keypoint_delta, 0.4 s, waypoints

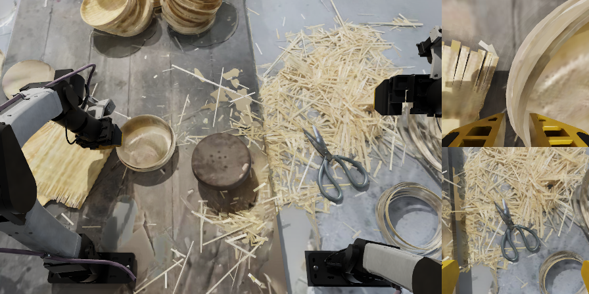R 337 480 301, -1 87 49, 100 1 0, 94. L -305 748 338, 30 95 0, 95 -30 6, 17. Camera 801, -2 92 40, 100 2 0

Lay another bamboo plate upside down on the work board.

R500500500500500500500500500 L500500501497501498505498499
